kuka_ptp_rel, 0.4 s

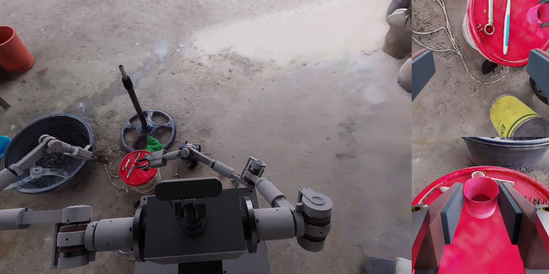R joints 145 -106 -154 -48 84 40 -50, 437 332 306, 8 88 -47, 100 -9 -1, 32. L joints -105 -7 119 -122 -90 67 -14, 421 498 396, 11 -32 -94, -31 -91 28, 77. Camera -132 -42 1502, 51 -1 -86, -6 -100 -2

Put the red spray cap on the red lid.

R: PTP_REL {A1 -0.44, A2 -0.27, A3 -1.54, A4 2.33, A5 3.07, A6 -1.62, A7 -3.36}
R: GRIP(15.6)
L: GRIP(77.8)
